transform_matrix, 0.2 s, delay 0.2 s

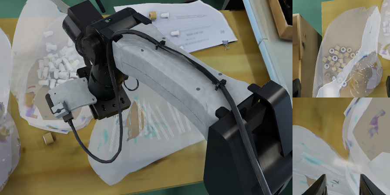R 295 -40 92, -1 8 -100, 92 40 2, 37. L 279 291 314, 50 0 -87, -1 -100 0, 98. Camera 9 -5 707, 44 -20 -88, -9 -98 18
right matrix: -0.403 0.915 -0.012 0.295 0.912 0.402 0.081 -0.040 0.079 0.021 -0.997 0.092; gripper: 0.037
left matrix: 0.869 -0.007 0.496 0.279 -0.005 -1.000 -0.005 0.291 0.496 0.002 -0.869 0.314; gripper: 0.098

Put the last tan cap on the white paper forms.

right matrix: -0.369 0.930 0.011 0.269 0.930 0.368 0.009 0.049 0.004 0.013 -1.000 0.079
left matrix: 0.868 -0.007 0.496 0.279 -0.004 -1.000 -0.006 0.291 0.496 0.003 -0.868 0.314
